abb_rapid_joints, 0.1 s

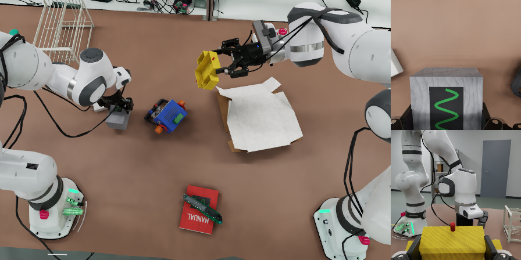R joints 53 15 -29 -121 100 97 -135, 420 -22 346, -26 96 -9, 96 26 3, 73. L joints -3 0 -25 -157 -2 157 -21, 359 355 70, 1 0 -100, -7 -100 0, 73. Camera -200 1 1110, 43 3 -90, 8 -100 1
T_ROB_R: MoveAbsJ [53.2,15.5,-28.7,-120.6,99.8,96.9,-135.3], vmax, fine, tool0;
T_ROB_R: g_MoveTo 72.6;
T_ROB_L: MoveAbsJ [-2.9,-0.3,-25.1,-156.9,-1.7,157.3,-21.0], vmax, fine, tool0;
T_ROB_L: g_MoveTo 73.1;

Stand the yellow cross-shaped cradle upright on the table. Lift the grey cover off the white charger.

T_ROB_R: MoveAbsJ [50.6,20.7,-27.4,-116.3,104.0,90.5,-134.5], vmax, fine, tool0;
T_ROB_R: g_MoveTo 32.8;
T_ROB_L: MoveAbsJ [-3.1,0.2,-25.2,-157.2,-1.6,158.0,-15.3], vmax, fine, tool0;
T_ROB_L: g_MoveTo 33.2;
